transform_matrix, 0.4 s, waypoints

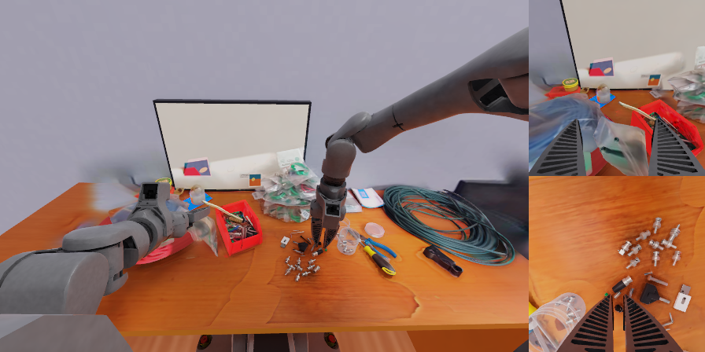R 256 -171 29, 0 0 -100, 22 98 0, 17. L 252 247 171, 88 -1 -48, 0 -100 1, 119. Base. Camera -240 24 575, 86 -1 -50, -1 -100 1
right matrix: -0.976 0.216 -0.004 0.256 0.216 0.976 0.004 -0.171 0.005 0.003 -1.000 0.029; gripper: 0.017
left matrix: 0.476 -0.004 0.879 0.252 0.007 -1.000 -0.009 0.247 0.879 0.010 -0.476 0.171; gripper: 0.119
base: 0.000 0.000 0.000

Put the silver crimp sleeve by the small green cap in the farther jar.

right matrix: -0.976 0.217 -0.002 0.257 0.217 0.976 0.003 -0.170 0.002 0.003 -1.000 0.015; gripper: 0.018
